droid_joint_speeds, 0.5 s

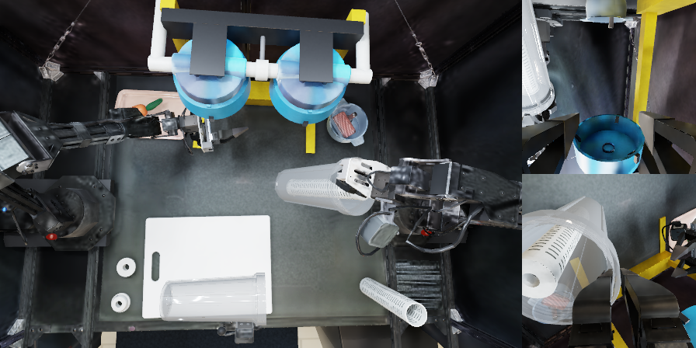R joints -12 -33 27 -1 69 -88, 64 -187 279, 11 43 -90, 21 87 44, 7. L joints 41 19 39 37 -64 160, 233 10 181, 14 -99 0, 99 14 -2, 60. Camera -7 0 856, 14 -5 -99, -1 -100 5

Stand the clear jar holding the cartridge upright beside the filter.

[-0.01, 0.69, -0.66, 0.00, 0.34, 0.00, 1.00, 0.00, 0.00, 0.00, 0.00, 0.01, 0.00, 0.00]
